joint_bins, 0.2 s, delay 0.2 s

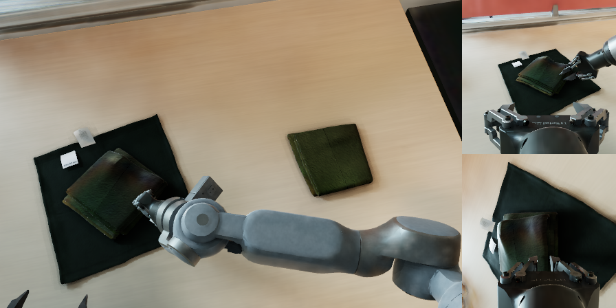R joints -29 84 -45 86 127 28 51, 476 206 36, 48 43 -77, -57 -51 -64, 22. L joints 129 -71 -73 -136 -28 32 30, 295 343 166, 77 -21 -60, -26 -97 1, 102. Camera 109 75 1003, 42 -8 -90, -19 -98 0

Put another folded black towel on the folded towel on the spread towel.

133 123 129 144 128 134 142 91 128 128 128 128 128 128 128 255
